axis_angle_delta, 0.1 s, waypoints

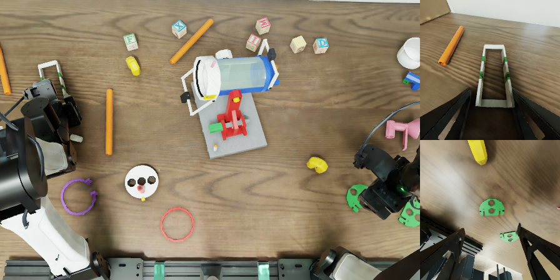R 178 -366 97, 0 0 -100, 67 -74 0, 85. L 416 404 17, 79 32 -52, 37 -93 -2, 64. Camera 40 33 856, 32 -3 -95, 0 -100 4

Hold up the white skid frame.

right position: 0.0 -0.1 0.0; rotation: -0.30 -0.95 0.12 0.5; gripper: 8.6
left position: 0.1 -0.6 -0.2; rotation: -0.51 0.03 -0.86 1.6; gripper: 6.5
